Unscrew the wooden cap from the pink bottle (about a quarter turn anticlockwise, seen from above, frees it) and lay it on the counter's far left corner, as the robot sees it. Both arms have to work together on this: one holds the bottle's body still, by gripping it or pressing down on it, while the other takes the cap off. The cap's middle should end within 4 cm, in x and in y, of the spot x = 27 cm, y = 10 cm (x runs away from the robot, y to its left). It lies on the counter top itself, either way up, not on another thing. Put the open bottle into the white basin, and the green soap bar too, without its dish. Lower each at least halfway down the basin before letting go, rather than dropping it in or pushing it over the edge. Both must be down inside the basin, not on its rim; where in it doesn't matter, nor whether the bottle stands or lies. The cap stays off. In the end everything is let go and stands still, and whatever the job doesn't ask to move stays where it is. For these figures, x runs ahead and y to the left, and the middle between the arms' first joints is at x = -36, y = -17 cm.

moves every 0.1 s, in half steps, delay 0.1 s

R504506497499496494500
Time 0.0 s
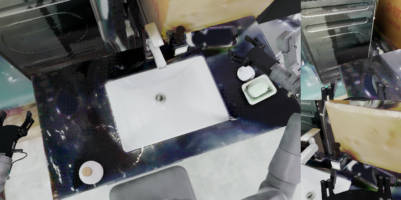C571 R571679360438526574576496565071e595700242 L395684301497529596600500503070e433705181

R509512493498490488500
R520524489495484479500
R526532485494480473500e582442493
R528534484494478471500e588428490
R531540482490478468500
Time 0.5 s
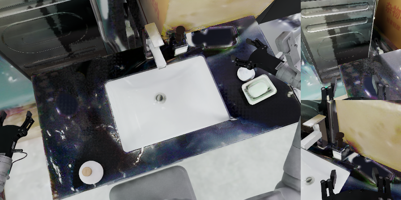C571 R574682358434534567568489573071e604694242 L395684301497529596600500503070e433705181

R529536482490478468494
R528532484494478469494
R528532484494478471495e556420504
R528534484492478471500e556412504
R533540480490478466500
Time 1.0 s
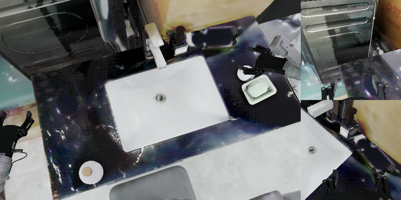C571 R580690353433554551547478586066e619677243 L395684301497529596600500503070e433705181

R529534482492478471500
R528532484494478471500e528426516
R528530484494478471500e526418516
R531536480490478468495
R529536480490478470495
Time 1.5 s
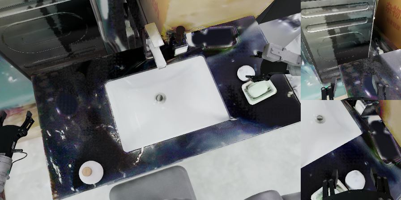C571 R587698349442574534522473594065e627659246 L395684301497529596600500503070e433705181

R529532482492476469495
R528530484494476471500e505432523
R528528484494478471500e501434522
R531534480492478469500
R529534480492476469500
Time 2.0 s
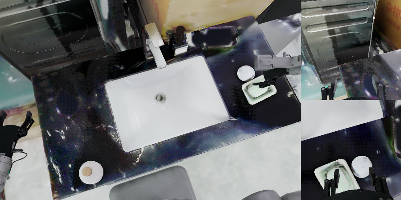C571 R594707344460590517492478597059e629643253 L395684301497529596600500503070e433705181

R529532482492478471500
R528530484494478471495
R526530483494478471495
R514518488494486483500
R512516489496488485500
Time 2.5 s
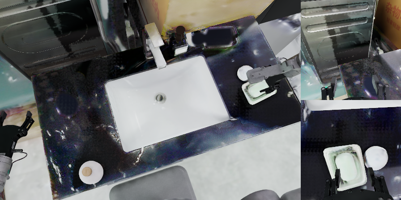C571 R601714340481598506470488595055e627634258 L395684301497529596600500503070e433705181

R515518490496486483500
R513518490496486485500
R511512493497490490500
R507510493497492490500e490474511
R507510493497492490500e490468513
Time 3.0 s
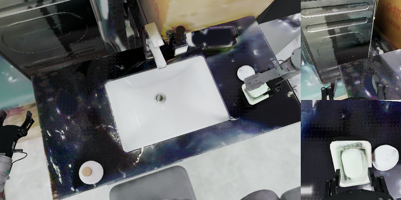C571 R604718338492600502460495591055e625630261 L395684301497529596600500503070e433705181

R508504497499492490500
R506506497499492492500
R507508495497492492500
R505506495497496494500e490476511
R503502496e493482507
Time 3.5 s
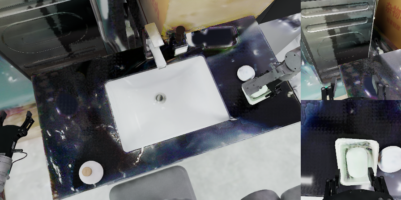C571 R606720337499600500454499589055e623626263 L395684301497529596600500503070e433705181

hold
hold
hold
hold
R495510507502496500500
R494518515502494500500
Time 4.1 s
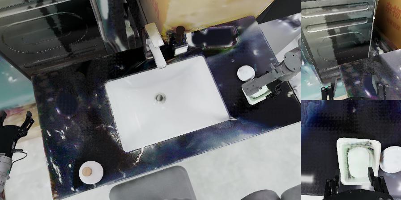C571 R607720336500600500454501589055e622623264 L395684301497529596600500503070e433705181

R499526510
R501530506498498500500
R502530500
R504528499
R502520498
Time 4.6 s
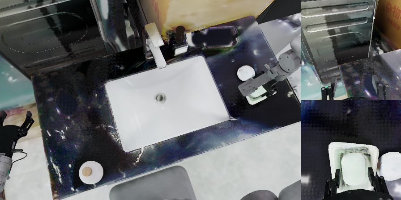C571 R605727339499600501451499587055e619622269 L395684301497529596600500503070e433705181

R502510500
R502504500500500500478
R500502500500500500478
R500500500500500500485
R500500500500500500487
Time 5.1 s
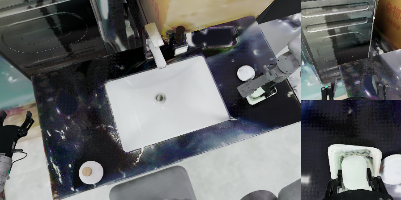C571 R606729339500600500451500587046e618622270 L395684301497529596600500503070e433705181

R500500500500500500487
R500500500500500500487
R500494500
R500488500
R500472502
R502460500
R499452504
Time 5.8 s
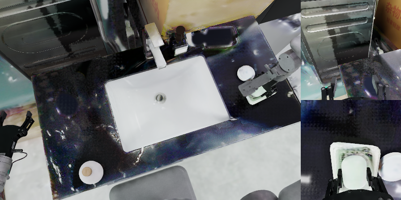C571 R606725338500600500451500587046e619622269 L395684301497529596600500503070e433705181

R499448504
R499466504
R497488504
hold
hold
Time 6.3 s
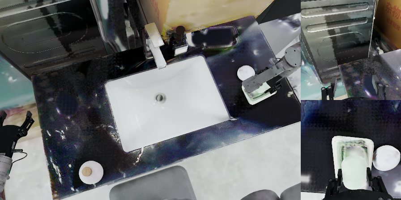C571 R605717339499600500451499587046e621622266 L395684301497529596600500503070e433705181

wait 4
R488498498505500505490 L505500495498506502500
R476496495511502510490 L511500491494514503500
R453494492520504519490 L512502485489522507500
R434488493528506528490e520480440 L515504482487526506500
R393488502533506541490e492386471 L513504480489526509494
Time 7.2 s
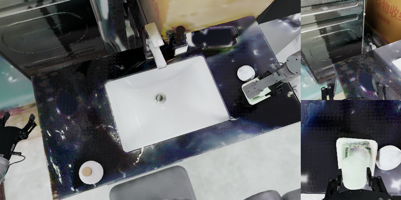C571 R602717337495600508452491587046e627634256 L398684299509534594599502490070e426702178

R413492484528508530490e480312481 L513504482489524509494
R430508466521508523490e478298487 L510504485491518507500
R421504469517510521490e476302501 L510502487493518505500
R411504472512510518490e474312515 L512504485491520505500
R403506473508508515490e472328530 L510504485491520507500
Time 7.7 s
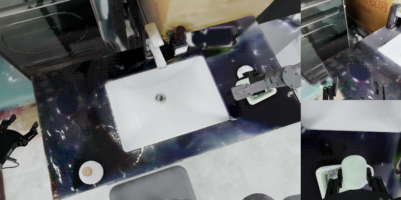C571 R585714338477594526461466586046e630640248 L402684295525542587595506470065e415694175

R435516473501502508490e471342538 L507502491495514505500
R448514485492500501490e475390553 L507504493495514505495
R437504502488502500490e479444564 L513504490493518505495
R419500505488500500490e482520562 L514502488493520507500e457450486
R449500505494500499490e487532537 L507500491496514503500e466456483
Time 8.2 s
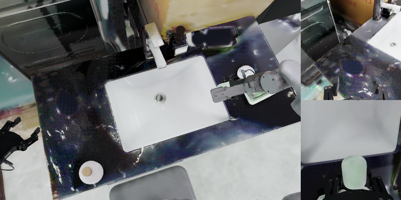C571 R568715335473593524466467588046e628637253 L406684292536548580589509454061e407687173

R447500505492498499490e476614531 L506510489493514505500
R435502505484502498490e458656545 L512508487493518507500
R420502507482500498490e446666557 L514504488493520507500
R447502507490500499490e460664529 L509500493496514503500e469452492
R449508507490500499490e460656527 L507502493496514503495e467444490
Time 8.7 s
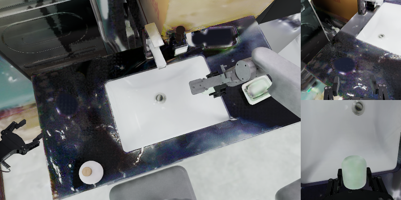C571 R553716336476596514467478592046e621637268 L409685289546553571580510441061e399678172

R438514508486502498490e450650542 L508512485493520509495
R425518506484500496490e441642551 L512508485493522507500
R449512503490500497490e458638527 L507502493497512504500
R455524504490500499490e461646517 L507502493497514506500e478446497
R451540503486502498490e453654520 L513504490495520507500e470428498
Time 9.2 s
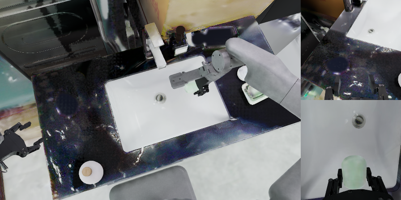C571 R539719338478597504468489594046e611637281 L411685287553558562570512429056e393667172

R443548506486500496490e444660523 L510510485493520509500
R461530503492498497490e465654503 L507506491497514506500
R473538502496500499490e479660489 L507502493497514506500e483444506
R473558502494502499490e480666487 L512502489497518506500e479420509
R473570502492500497490e473672488 L508508485495520509500
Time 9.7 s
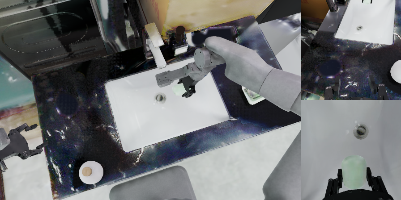C571 R530729339478598498470495595046e601637290 L415686284559562551556513418056e388654173

R482546502491498493490e478668487 L503508490495514505500
R477564505491498495490e471674488 L501504492497514506495
R477592505489498492490e465684491 L509500491499518506495
R475618507489498492490e455692492 L515496494499520506500
R475622507489498492490e454692494 L510496499499514504500
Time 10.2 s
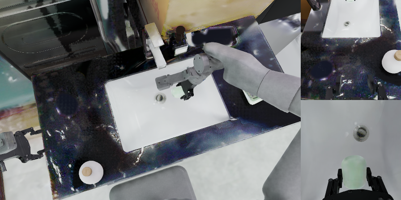C571 R529733338477597499470494595046e601637290 L417688281562567540543513411052e386648177

R477652507489498492490e446702493 L510494501502512502500e496500518
R479652507489498492490e448698495 L504498499502508502500e495482505
R479652507489498492490e448696495
R479652507489498492490e448694497
R479652507489498492490e448692497
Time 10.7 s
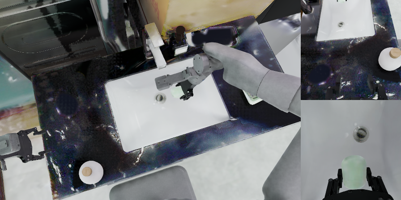C571 R529733338477597499470494595046e601637291 L419688280564569534534514407052e385649180

R479652507489498492490e448688499
R479652507489498492490e448686499 Le498480500
R479652507489498492490e448684499 Le496478499
R479652507489498492490e447682501
R481652507489498492490e447680501
R479652507489498492490e447678503
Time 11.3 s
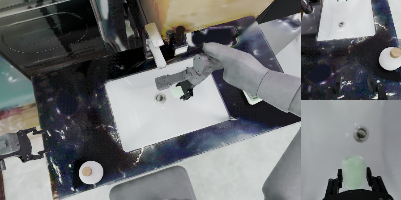C571 R529733338477597499470494595046e601637291 L419687280564569534534514407052e385647180

R479652507489498492490e447676503
R479652507489498492490e447674505
R481652507489498492490e445672505
R500500500500500500490
hold
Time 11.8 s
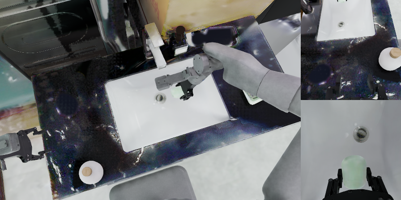C571 R529733338477597499470494595046e601637290 L419688280564569534534514407052e385647180

hold
hold
R504488499508500503490
R510476499513498508490
R524456501522498513490
R530444502532498518490e574470431
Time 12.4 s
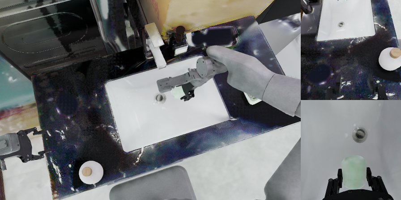C571 R530730337473596505469486594046e606637286 L419688280564569534534514407052e385647180

R541444495534498521490e578474416
R547442496532498518490
R553448497532500518490
R557456494532500520490
R558468490526500518490
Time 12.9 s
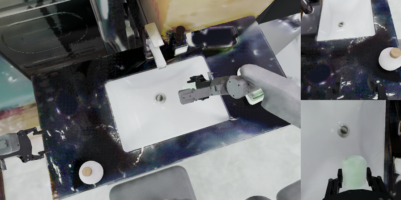C571 R539718336456585530470455584046e623635265 L419688280564569534534514407052e385647180

R549480493518502513490
R539486495515502508490
R531490494513502506490
R525492495509502505490e508528453
R521496497505500505490e505528460
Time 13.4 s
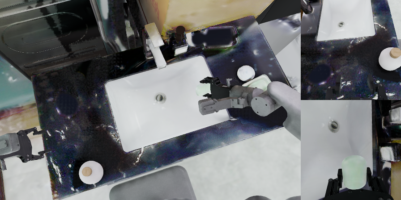C571 R548713334449575542474440576046e631640246 L419688280564569534534514407052e385647180

R513484506507500505490
R516488504508502503490
R516494500506502503490
R514494500508500503490
R514494500506500503490
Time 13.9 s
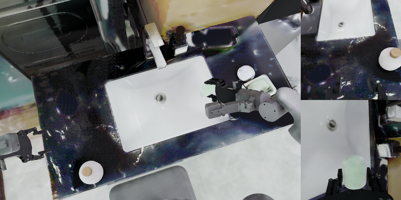C571 R552711333446570546476435572046e631645238 L419688280564569534534514407052e385647180

R510498499
R506500503
R504500503
R504500503
R504500503
R504500503
R504500503
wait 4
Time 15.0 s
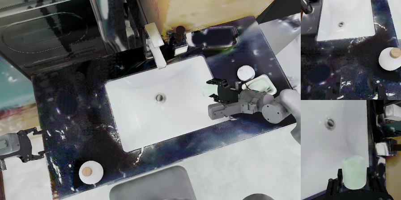C571 R553711333445569547477433571046e631647236 L419688280564569534534514407052e385647180

Re497528490
Re493558481
R497490506e487570478
R495492505e483574479
R494504497e476580481
R491508493e470588482
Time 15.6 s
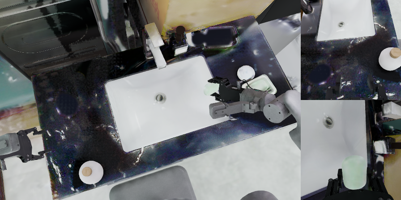C571 R555710334446569548477433570046e629657232 L419688280564569534534514407052e385647180

R490504497e464592485
R488502498e457594488
R488502498e453594490
R490502499e446592493
R490502499e454574496
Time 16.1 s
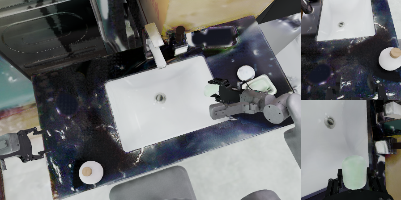C571 R555711333446569548477433571046e623672229 L419688280564569534534514407052e385647180

R492502499
R496504497
R498506498
R498504498
hold
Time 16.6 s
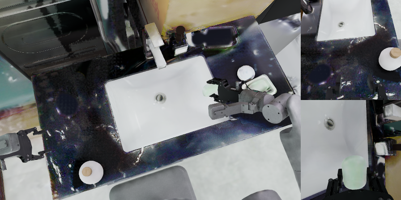C571 R554711333445569547477433571046e619679228 L419688280564569534534514407052e385647180

hold
hold
hold
hold
hold
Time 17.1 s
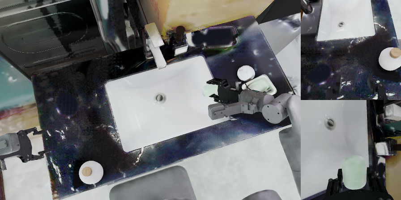C571 R554711333445569547477433571046e618680229 L419688280564569534534514407052e385647180

R481512504497502496490
R463522507491504493490
R444526511489502490490
R439528516489504488490e510476576
R439530518489504488490e501478583
R466512514495500493490
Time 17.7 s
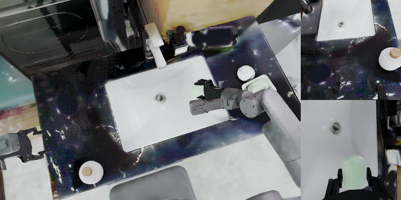C571 R542719335453577542476443578046e619679240 L419688280564569534534514407052e385647180

R468516514495502493490
R460538513487506490490
R448544515485504490490
R455544518485504490490e460512569
R462552515483504490490e463506564
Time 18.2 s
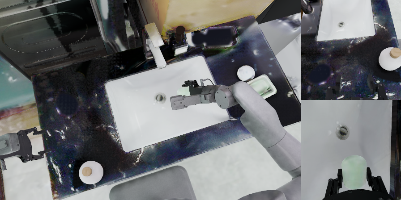C571 R533730337462586534473455585046e612681255 L419688280564569534534514407052e385647180

R472556514483504490490
R478560513483504490490
R485564508483502492490
R489566507483502492490e466500540
R494540503489502494490e486488532
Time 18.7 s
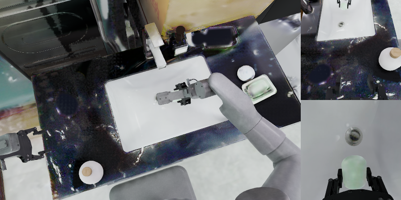C571 R528747338471594520472472592046e602685266 L419688280564569534534514407052e385647180

R499536508491502495490
R499546508489502492490
R496552501487502492490
R494540503489502494490e476494529
R497526504492502497490e489486525
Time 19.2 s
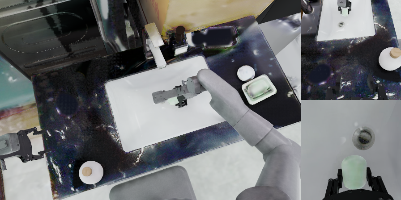C571 R527759338477597510472484595046e596685273 L419688280564569534534514407052e385647180

R501518508496502497490
R501518506494502497490
R498520500494500497490
R496514501e494488517
R498514500496500497490e496484518
